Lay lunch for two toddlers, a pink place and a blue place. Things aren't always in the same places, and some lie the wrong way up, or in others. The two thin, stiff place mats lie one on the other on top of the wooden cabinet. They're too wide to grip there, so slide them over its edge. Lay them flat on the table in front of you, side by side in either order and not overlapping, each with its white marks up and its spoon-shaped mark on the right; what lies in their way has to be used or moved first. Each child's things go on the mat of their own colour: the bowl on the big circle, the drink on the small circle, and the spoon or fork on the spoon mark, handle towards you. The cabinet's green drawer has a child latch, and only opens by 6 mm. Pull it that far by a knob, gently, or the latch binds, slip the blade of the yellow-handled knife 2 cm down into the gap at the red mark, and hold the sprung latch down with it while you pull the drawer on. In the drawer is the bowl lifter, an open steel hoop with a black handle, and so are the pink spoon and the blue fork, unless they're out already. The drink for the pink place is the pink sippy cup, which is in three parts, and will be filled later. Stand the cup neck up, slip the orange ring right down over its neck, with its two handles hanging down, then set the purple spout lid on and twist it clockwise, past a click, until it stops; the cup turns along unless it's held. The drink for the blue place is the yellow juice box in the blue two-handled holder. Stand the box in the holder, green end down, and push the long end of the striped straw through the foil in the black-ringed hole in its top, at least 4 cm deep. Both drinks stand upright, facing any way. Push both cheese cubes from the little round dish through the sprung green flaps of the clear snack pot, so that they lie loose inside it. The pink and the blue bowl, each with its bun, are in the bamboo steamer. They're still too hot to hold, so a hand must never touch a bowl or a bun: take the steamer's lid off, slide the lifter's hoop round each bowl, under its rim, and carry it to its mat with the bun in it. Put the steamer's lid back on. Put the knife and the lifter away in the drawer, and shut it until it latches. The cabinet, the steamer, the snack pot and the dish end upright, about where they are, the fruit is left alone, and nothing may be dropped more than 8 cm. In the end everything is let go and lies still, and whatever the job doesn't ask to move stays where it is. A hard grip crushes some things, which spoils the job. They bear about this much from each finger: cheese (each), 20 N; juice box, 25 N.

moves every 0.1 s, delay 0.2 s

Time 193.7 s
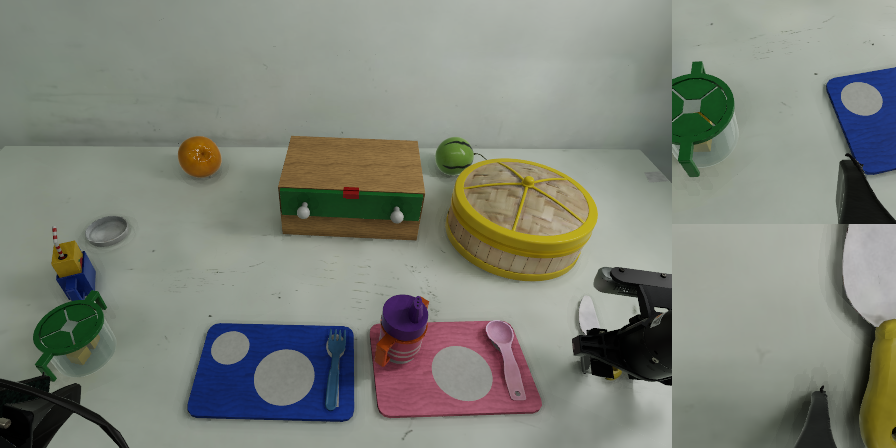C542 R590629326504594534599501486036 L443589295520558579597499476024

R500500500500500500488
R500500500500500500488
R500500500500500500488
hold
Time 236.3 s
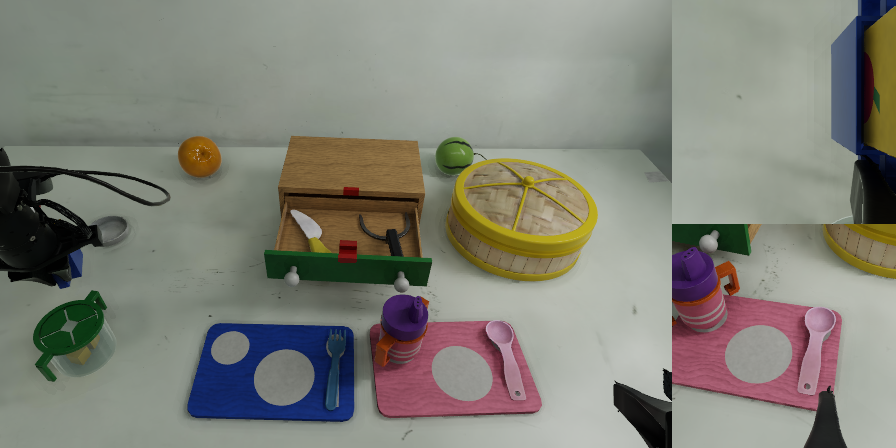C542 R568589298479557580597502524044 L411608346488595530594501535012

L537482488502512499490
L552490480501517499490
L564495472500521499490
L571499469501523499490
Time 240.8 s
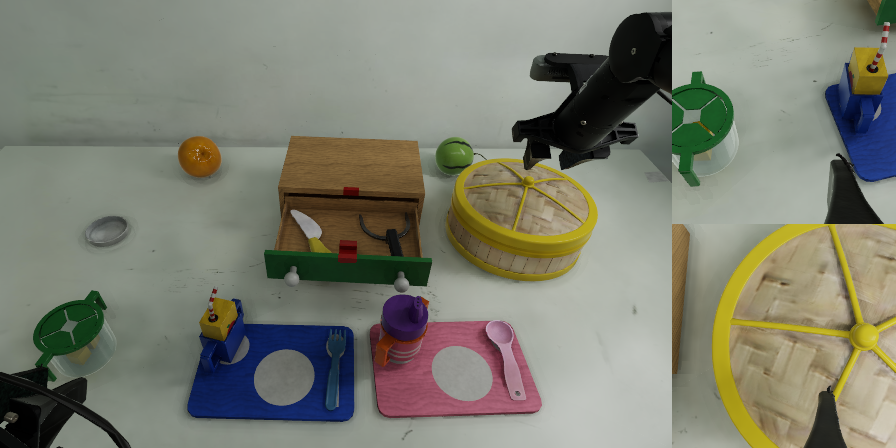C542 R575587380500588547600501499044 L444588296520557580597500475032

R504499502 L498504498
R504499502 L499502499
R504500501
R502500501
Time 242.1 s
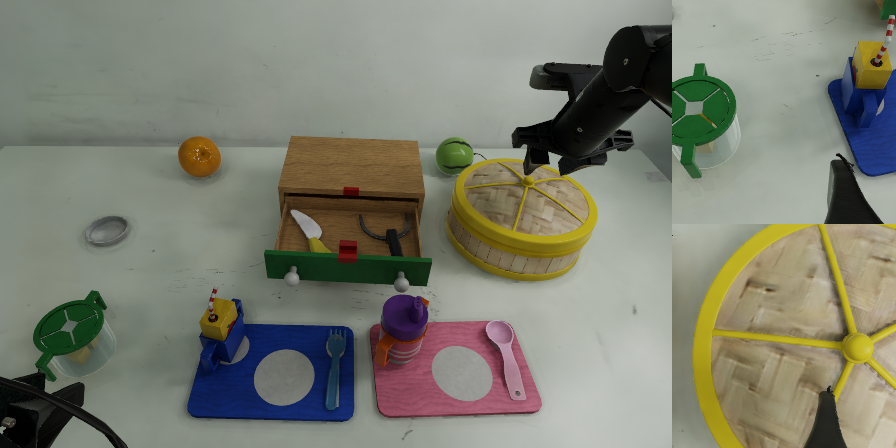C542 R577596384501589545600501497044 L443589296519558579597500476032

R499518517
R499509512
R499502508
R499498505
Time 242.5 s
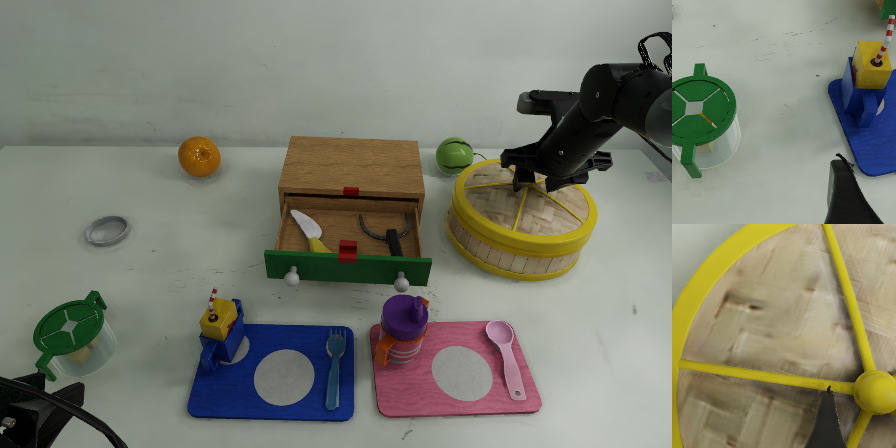C542 R578604389501589545600501497044 L443589296519558579597500477032

R499497503
R499498503
R499498503
R499498502
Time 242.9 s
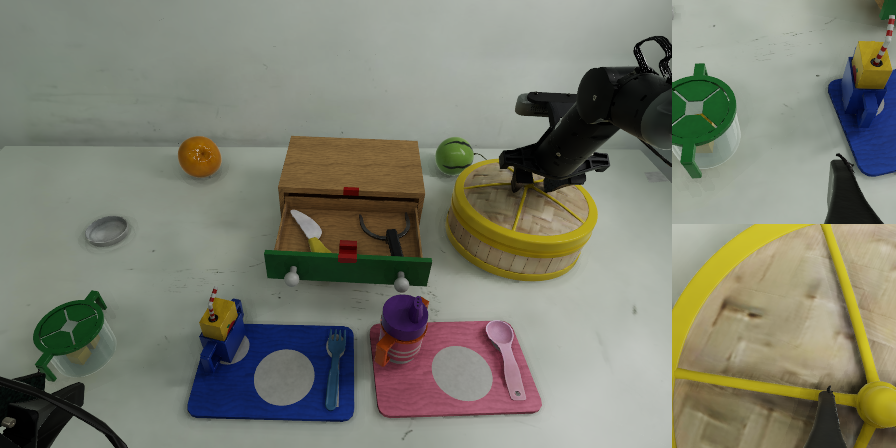C542 R578604389501589546600501497044 L443589296519558579597500477032

hold
R499499500500501500464
R499500500500501500464
R500500500500501500479
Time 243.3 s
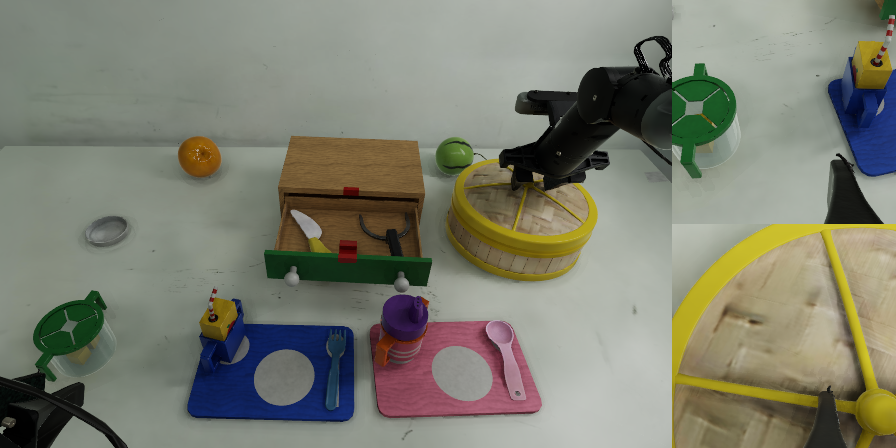C542 R578604390500588547600501498030 L443589296519558579597500477032

R501501499500501500491
R500501499500501500491
R500501499500501500491
hold
hold
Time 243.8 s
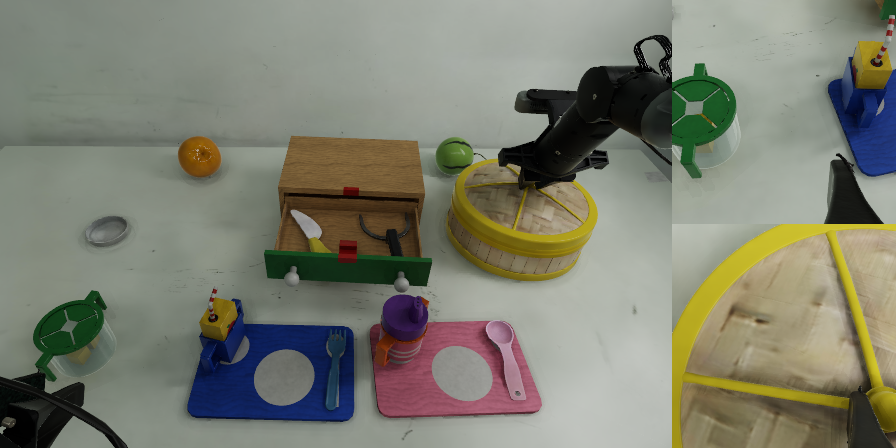C542 R577604390500588547600501497019 L443589296519558579597500477032

hold
hold
R503483494
R506464489499501500490
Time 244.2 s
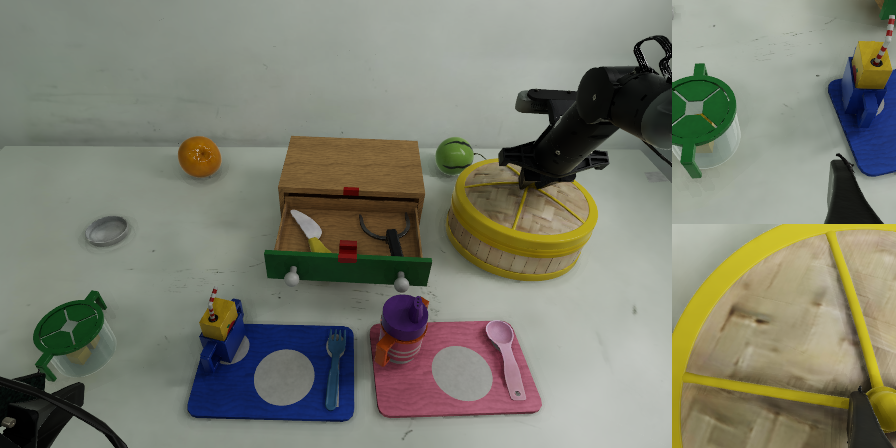C542 R578604390501588548600501497019 L443589296519558579597500477032

R520466466499505500490
R533470448501509500490
R542479438503511499490
R546487437504512499490
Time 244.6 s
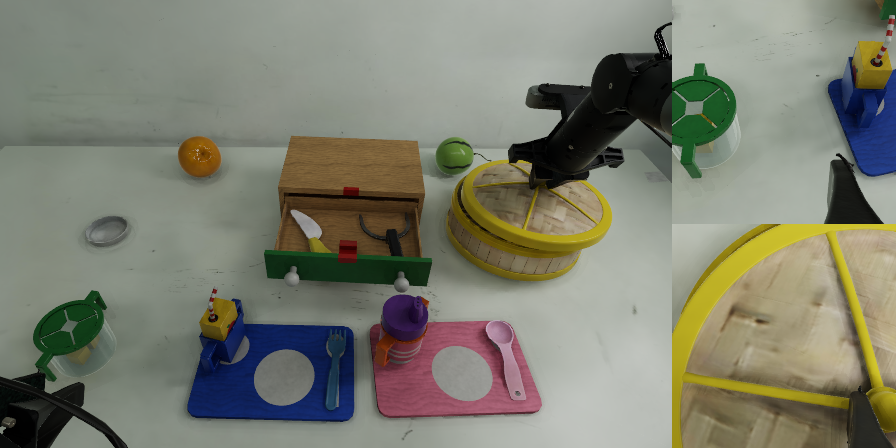C542 R582598380502590544600501492019 L443589296519558579597500477032

R545490439504511499490
R544490439504511499490
R539489447504510499490
R534490454504509499490
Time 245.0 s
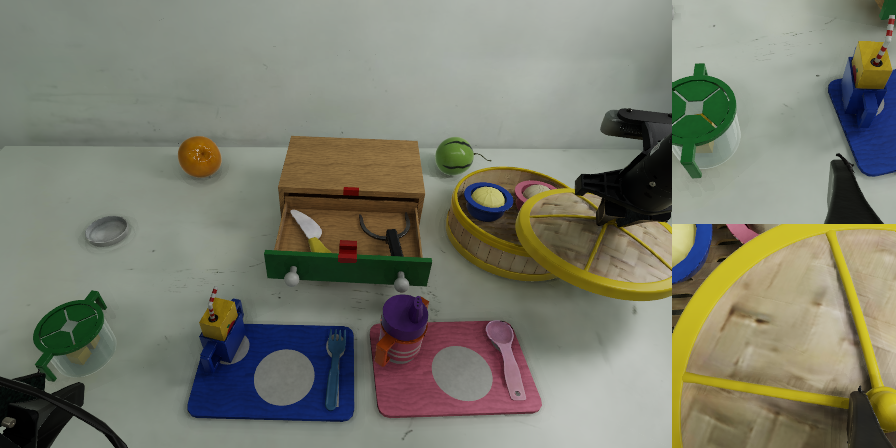C542 R597597356509590543597501477019 L443589296519558579597500477032

R526495466504506499490
R520500474504504499490
R515508483504503499490
R511514488504502499490
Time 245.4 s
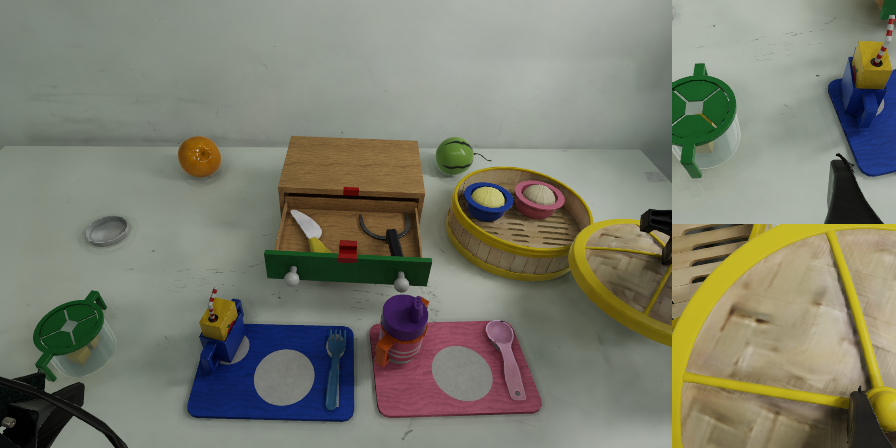C542 R607598341514590542595500468019 L443589296519558579597500477032

R508512495504501500490
R506507499504500500490
R504506503504500499490
R502510505503500499490
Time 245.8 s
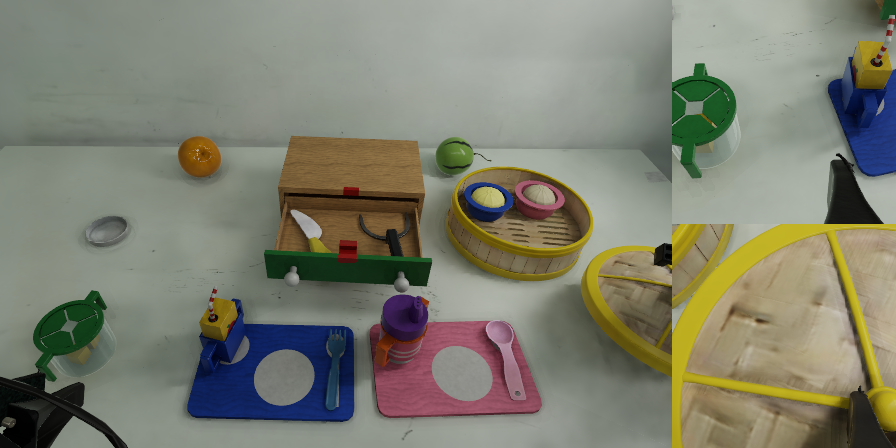C542 R610604336515589542594500466019 L443589296519558579597500477032

R502522505
R502533505
R502531505
R502524506
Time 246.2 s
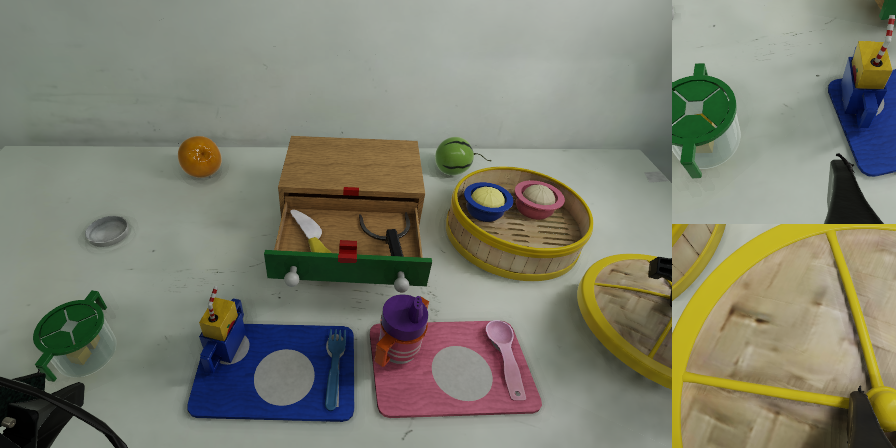C542 R610610336515589543594501465019 L443589296519558579597500477032

R503513507
R503508507
R502505506
R502505504
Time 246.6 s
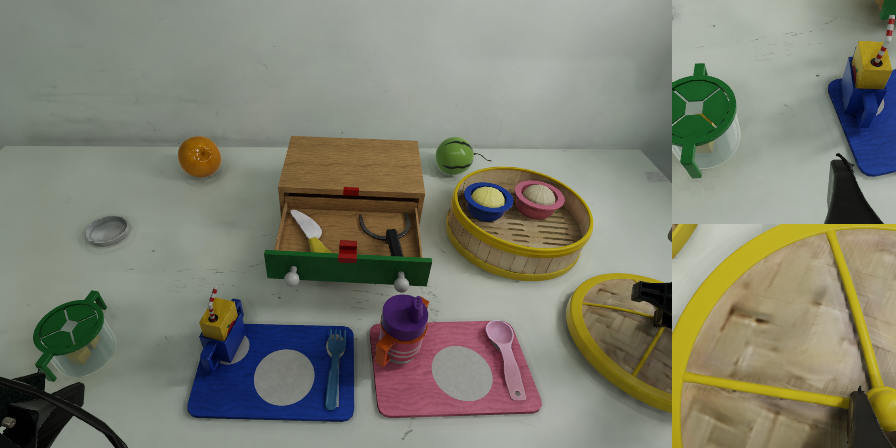C542 R610619336515589543594501465019 L443589296519558579597500477032

R502503504
R502502503
R502501502
R501501502
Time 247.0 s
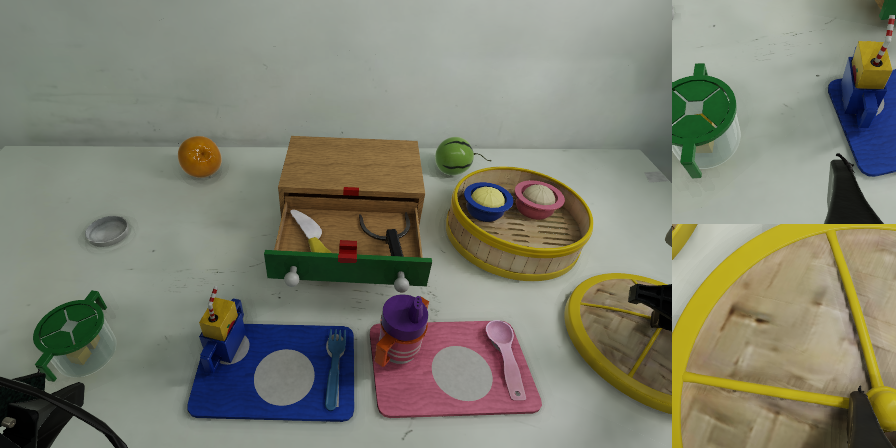C542 R610620337516588545594501465019 L443589296519558579597500477032

R501501502
R501501502
R501501502
R501501501
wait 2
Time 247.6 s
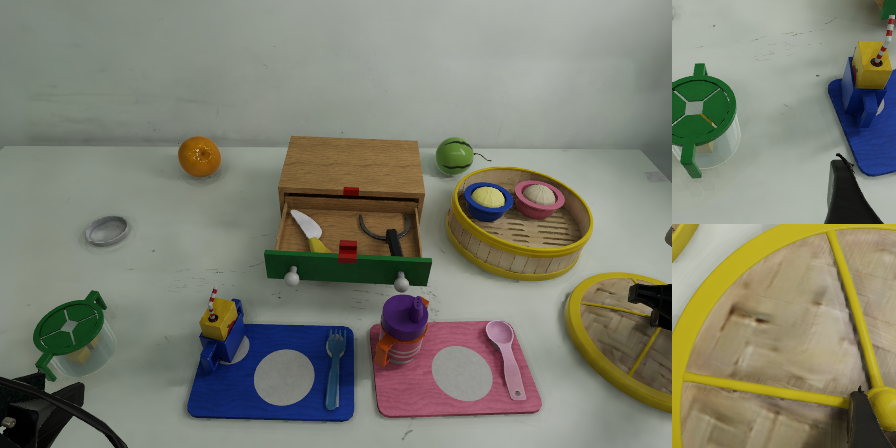C542 R610620337516588545594501465019 L443589296519558579597500477032

hold
hold
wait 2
R500501499500500500522
R500500499500500500522
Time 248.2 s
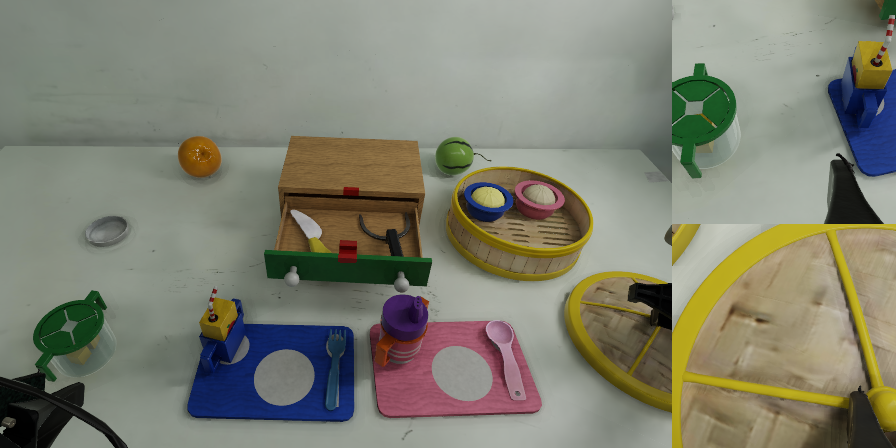C542 R610620338516588545594501465019 L443589296519558579597500477032

R500499500500500500514
hold
hold
hold
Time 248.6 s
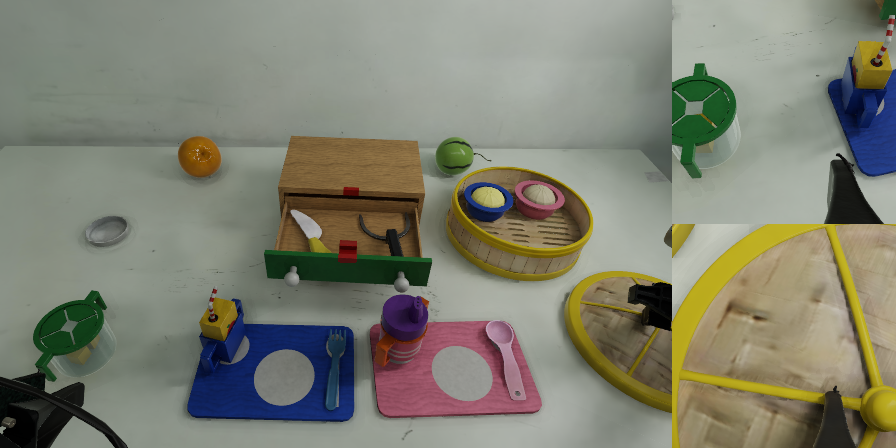C542 R610620337516588545594501465039 L443589296519558579597500477032

hold
R496482491
R493466483
R476459484501498500492
R460462487501495501492
R440474498501493501495
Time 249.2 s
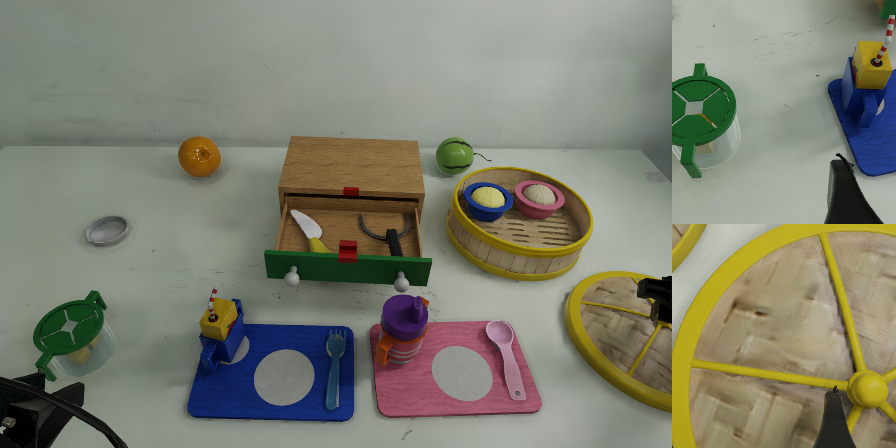C542 R609611334516587546594501466036 L443589296519558579597500477032

R430484506501491500500
R426489512502491500500
R426487515504491500500
R426485518505491500500
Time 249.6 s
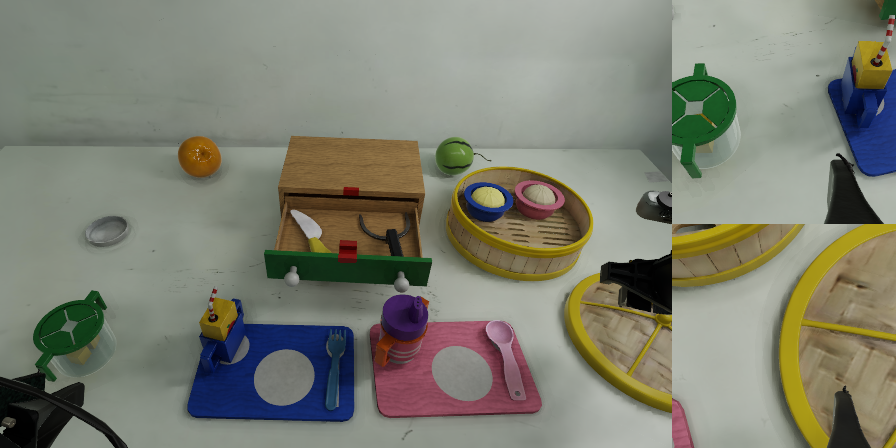C542 R587605335511587548597501476031 L443589296519558579597500477032

R425487518504491500500
R425490518503491500500
R426490517503491500500
R425490517503491500500
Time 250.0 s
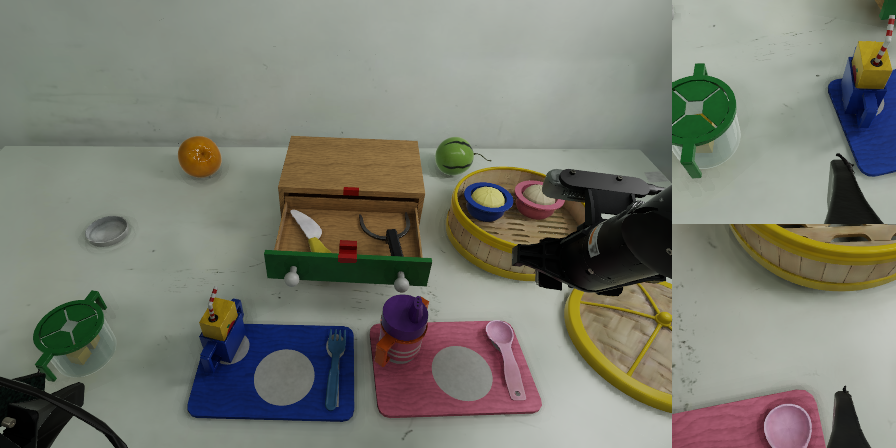C542 R562600341505585553599502488031 L443589296519558579597500477032

R425490517503491499500
R431491515502492499500
R439492513502493499500
R453494510502494499500
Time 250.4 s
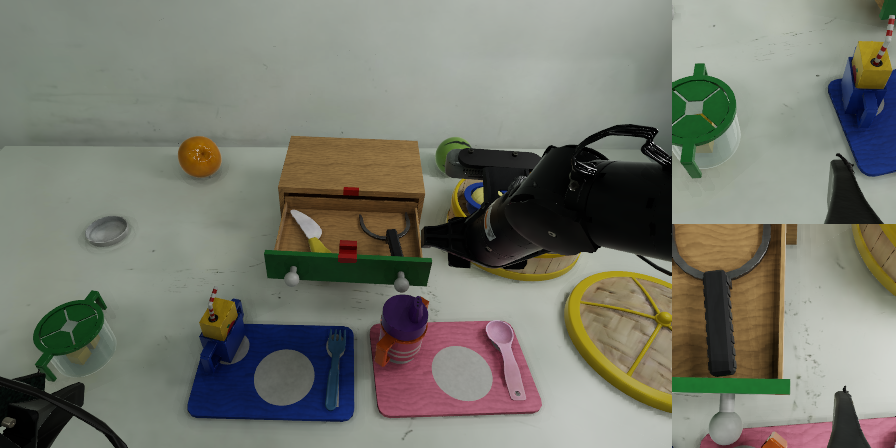C542 R537597347499583556600502499031 L443589296519558579597500477032

R464496507501496499500
R480498504
R491499502
R496500500
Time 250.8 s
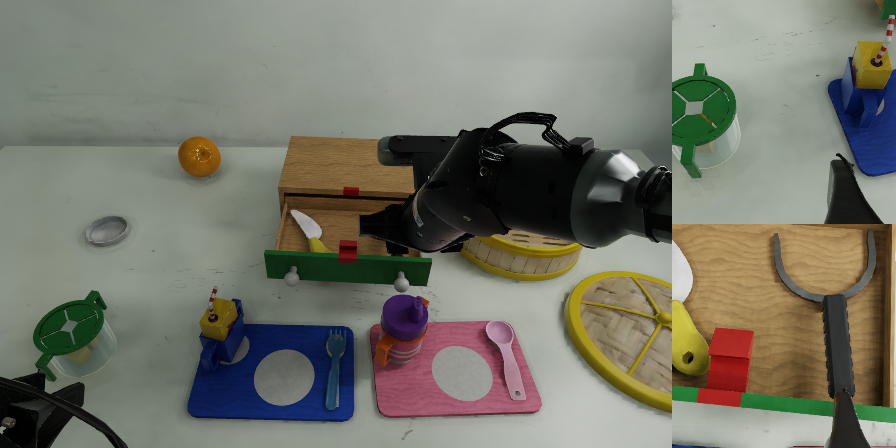C542 R524596350496582557600501505031 L443589296519558579597500477032

R497500499
R498500500
R498500500
R498500500
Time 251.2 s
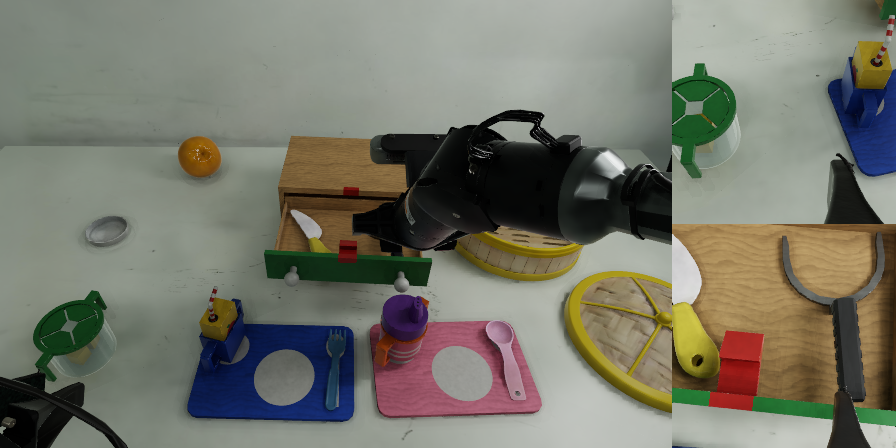C542 R523596350497582557600501505031 L443589296519558579597500477032

hold
hold
hold
hold
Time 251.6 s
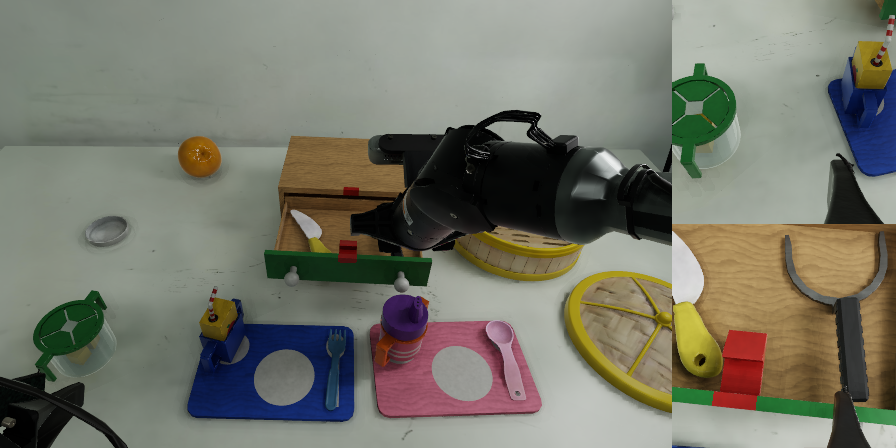C542 R523596350497582557600501505031 L443589296519558579597500477032

hold
R499514511501499500500
R498528522501498501500
R497534526501497501500
R499531527
R499523523
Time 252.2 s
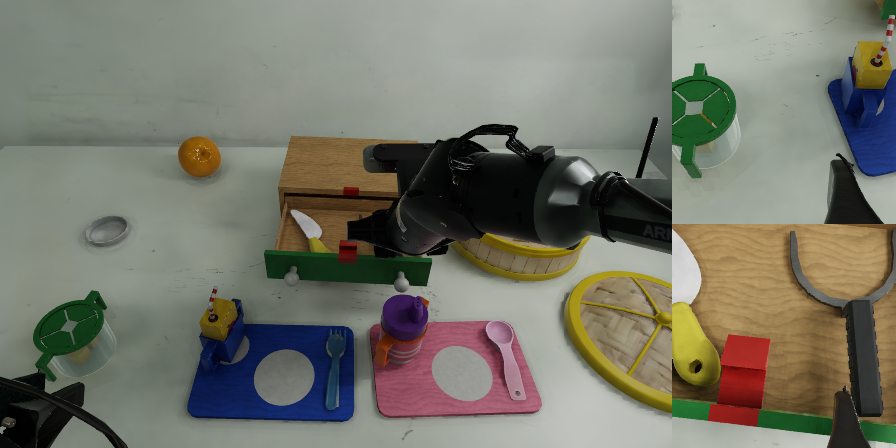C542 R522603354496582556600500507031 L443589296519558579597500477032

R498517519
R500513511
R501508505
R501505502
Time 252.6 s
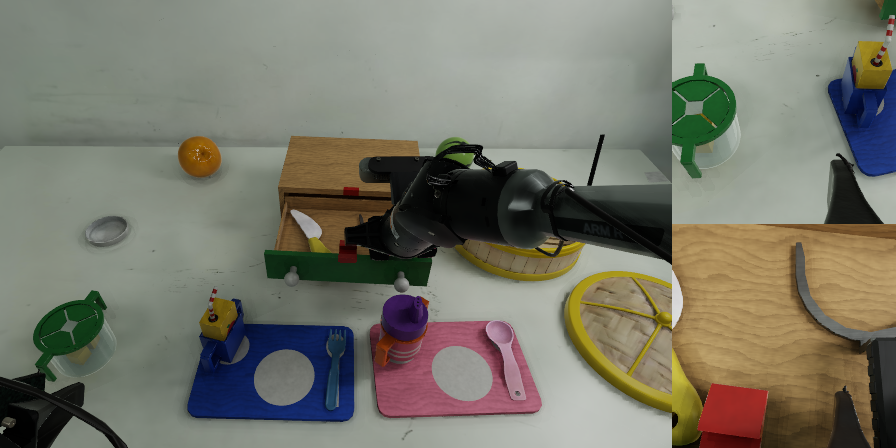C542 R521609361495581558600501507031 L443589296519558579597500477032

R501504501
R502504501
R502504500
R502504500
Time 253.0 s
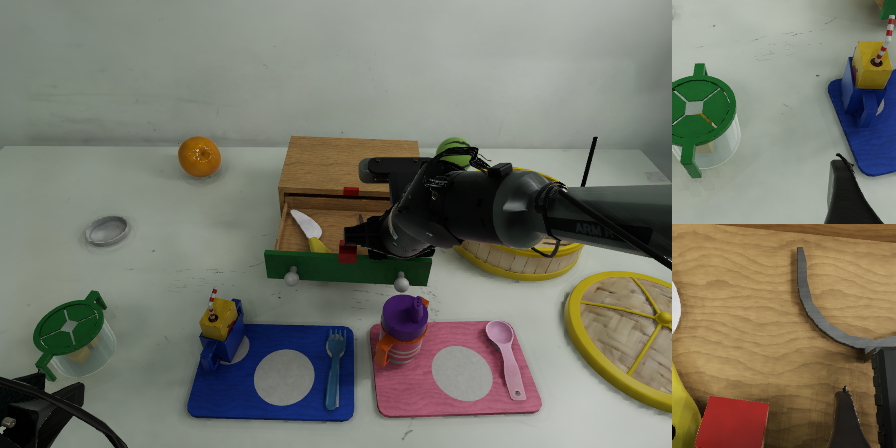C542 R521610361495581558600501507031 L443589296519558579597500477032

R502503499
R501503499499500500475
R501502499499500500475
R501502499499500500489
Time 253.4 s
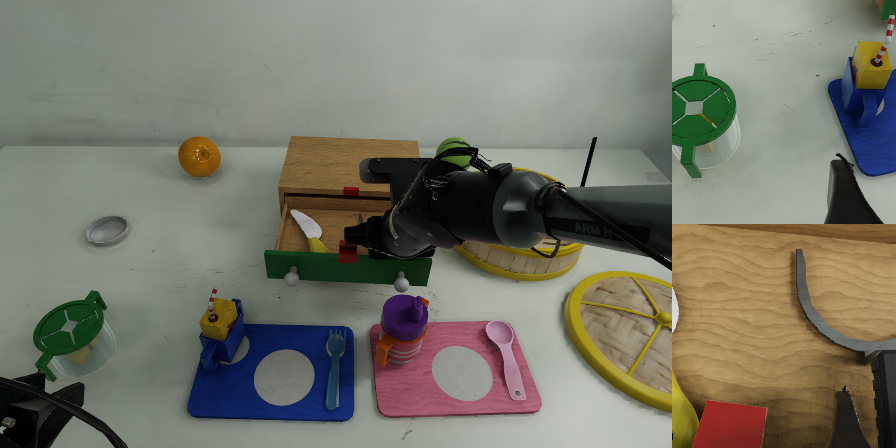C542 R521610361495581558600501507017 L443589296519558579597500477032

R501501498499500500491
R501501498500500500491
R501501498500500500491
hold
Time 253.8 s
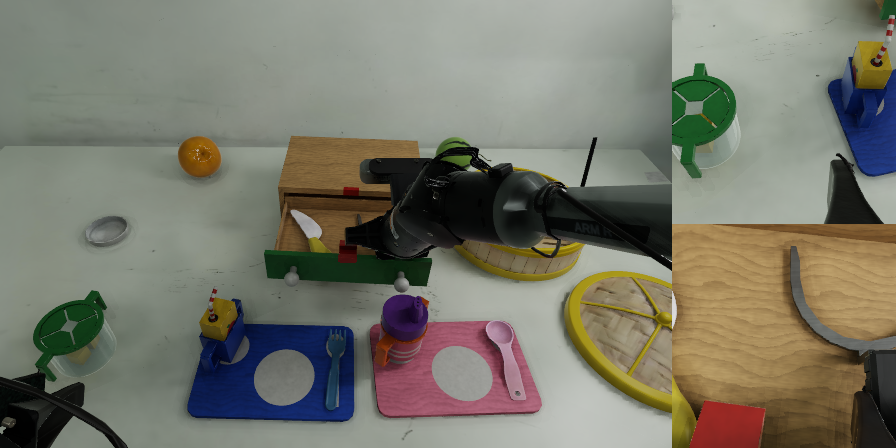C542 R521610362494581558600501508015 L443589296519558579597500477032

hold
hold
hold
R501486500
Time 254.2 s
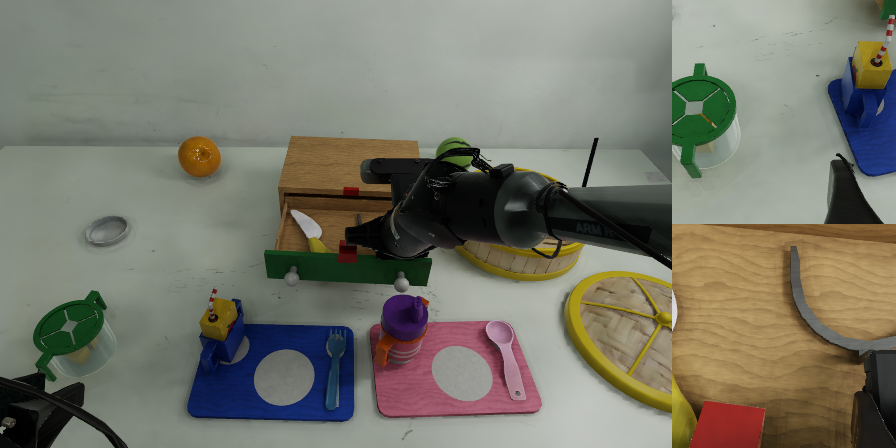C542 R521610362494581558600502507015 L443589296519558579597500477032

R501472501
R500463502
R499456504
R501458505503501502490
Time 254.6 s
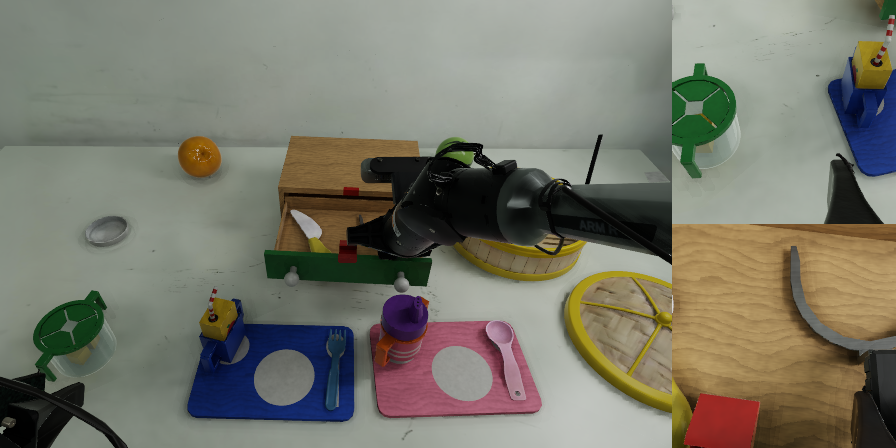C542 R523608361496583556600500508015 L443589296519558579597500477032

R503463505503500503490
R517465507504500503490
R531464510505500503490
R546466511505501502490
